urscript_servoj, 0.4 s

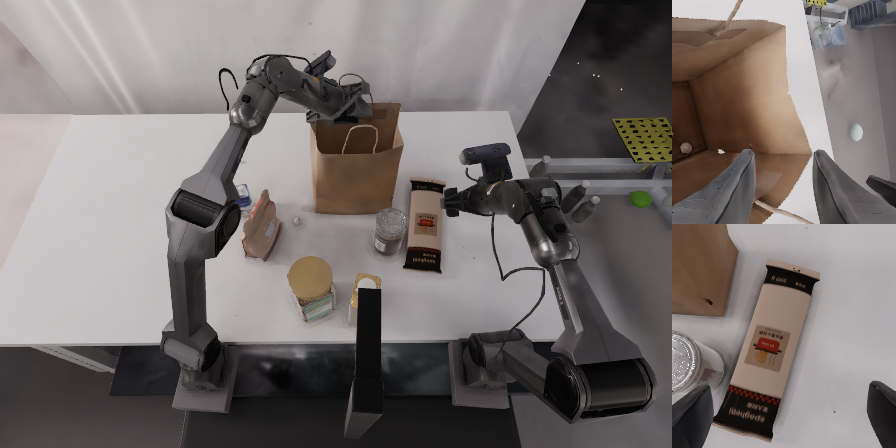R joints 11 62 -55 2 56 -4, 267 -251 238, 55 8 -83, 14 -99 0, 86. L joints -27 116 -127 -38 70 -18, 423 -32 319, 25 -73 -64, -21 -69 69, 30. Camera -183 14 900, 51 0 -86, 0 -100 0
servoj([0.1977, 1.0844, -0.9663, 0.0367, 0.9737, -0.0670]) # right
rq_move(45) # right
servoj([-0.4798, 2.0178, -2.2207, -0.6596, 1.2196, -0.3158]) # left
rq_move(181) # left

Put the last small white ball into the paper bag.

servoj([-0.4244, 1.8279, -1.9722, -0.5699, 1.2190, -0.0487]) # left
